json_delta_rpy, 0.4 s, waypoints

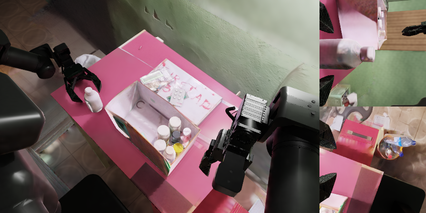R 372 -315 217, -18 -8 -98, -38 93 -1, 44. L 314 234 47, -13 -99 -9, -99 14 0, 73. Camera 150 -336 876, 34 37 -86, 72 -70 -1

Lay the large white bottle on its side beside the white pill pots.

{"right": {"position": {"x": -0.1, "y": 0.1, "z": 0.0}, "rotation": {"roll": -0.1, "pitch": 0.0, "yaw": 0.0}}, "left": {"position": {"x": -1.9, "y": -11.3, "z": -0.2}, "rotation": {"roll": 0.0, "pitch": -0.1, "yaw": -0.2}}}
